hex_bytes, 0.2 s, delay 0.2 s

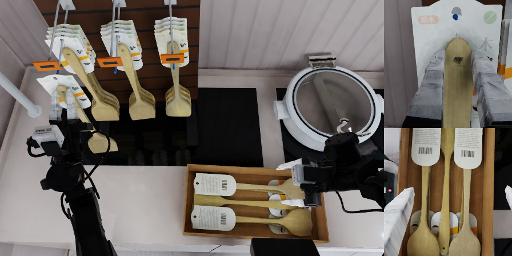R 235 741 180, -70 71 8, 4 -7 100, 84. L -284 546 331, -10 -41 91, 99 0 11, 24. Camera 1042, 0 91 42, 100 0 0

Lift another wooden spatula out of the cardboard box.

63D8D5AAD8216638377A97ED803822800800800FFF
